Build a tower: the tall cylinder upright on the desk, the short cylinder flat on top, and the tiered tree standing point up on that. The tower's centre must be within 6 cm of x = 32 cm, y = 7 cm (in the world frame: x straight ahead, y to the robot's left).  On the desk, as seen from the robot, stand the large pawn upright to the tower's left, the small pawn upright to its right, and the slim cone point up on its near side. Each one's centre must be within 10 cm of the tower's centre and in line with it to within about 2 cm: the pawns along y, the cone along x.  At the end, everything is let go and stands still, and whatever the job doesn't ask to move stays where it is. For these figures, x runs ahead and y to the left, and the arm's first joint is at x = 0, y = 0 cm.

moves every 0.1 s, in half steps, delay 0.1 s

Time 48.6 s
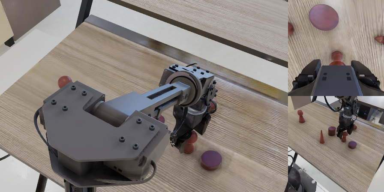C551 R520639333500600500428500431049

R521458486502480500500
R530466482502466498500
R534478477500466500500
R534482477502464500500
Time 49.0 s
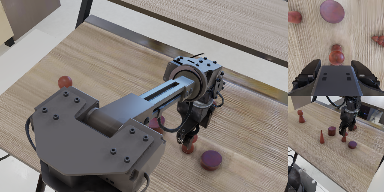C551 R523633331500600500445500416049

R534490477502466500500
R532496477500466500500
R528508478500466500500
R524518482500466500500
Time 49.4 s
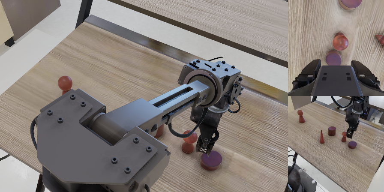C551 R529632328500600501470501404049

R517526487500466500500
R511536489500464502500
R505538488498472502500
R501534486496484502500
